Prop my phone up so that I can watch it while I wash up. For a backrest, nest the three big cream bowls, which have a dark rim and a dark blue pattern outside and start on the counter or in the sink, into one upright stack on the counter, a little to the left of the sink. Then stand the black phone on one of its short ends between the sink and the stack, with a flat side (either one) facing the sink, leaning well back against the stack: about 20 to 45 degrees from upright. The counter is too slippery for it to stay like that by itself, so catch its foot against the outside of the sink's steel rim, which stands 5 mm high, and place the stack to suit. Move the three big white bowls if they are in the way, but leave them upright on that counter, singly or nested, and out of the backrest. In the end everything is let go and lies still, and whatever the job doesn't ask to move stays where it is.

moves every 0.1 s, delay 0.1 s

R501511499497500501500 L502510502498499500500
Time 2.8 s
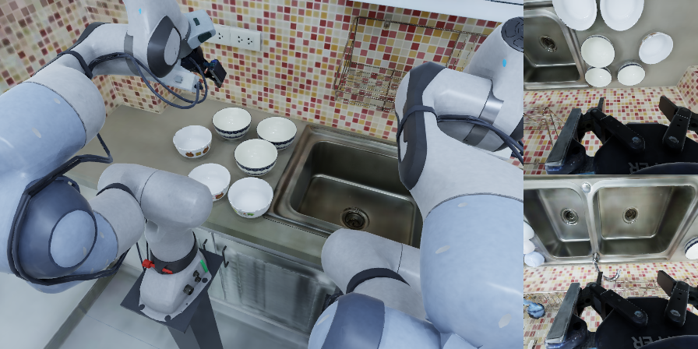C546 R605629408517588545407498537088e539587273 L464629464519587546408500539088e422588318

R501521497493500502500 L503521504495498500500
R502535496489500504500 L506533507492497500460
R504543495486500505500 L508541511491496500460
R505547494485500505500 L510545514490496500460
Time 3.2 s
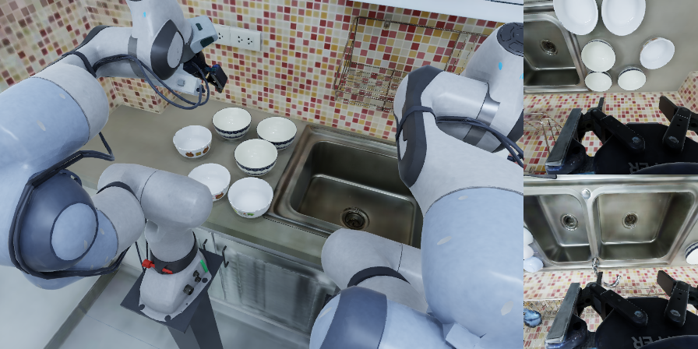C546 R604636407514591539407498537088e540585276 L464636464518589541407501537073e423585322

R507548494484500505500 L511546514490496499472
R508548493483499505500 L512546514489496499487
R508547492483499505500 L513545513489495498500
R509547492483499505500 L513545513489495498500
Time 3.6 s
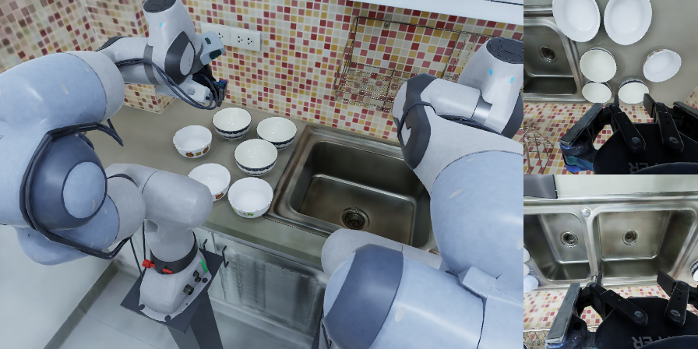C546 R605651406508596526407497538088e543577284 L466650467516593532406505533045e426577331

R509546492483499504500 L514544513490495498500
R509545492483498504500 L514544513490495497500
R509544493483498504500 L514544513490495497500
R510536496486498503500 L514544514489495497500
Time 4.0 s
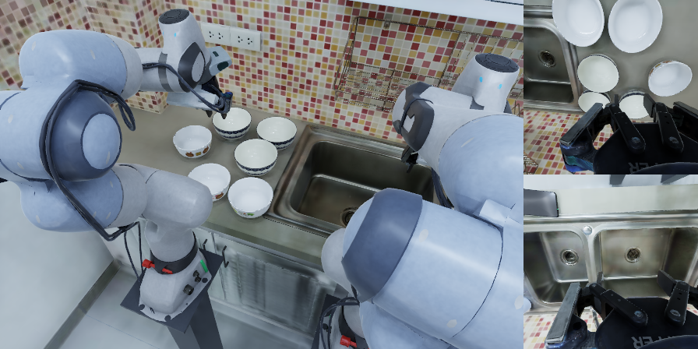C546 R605665403502599510408498538088e548570294 L468664470515596523404508528045e430569344

R511528498489498502500 L514543515489495497500
R511516501493498501500 L514542516489494497500
R510506502496498500500 L514542518489494497500
R509499502 L514542519489494497500
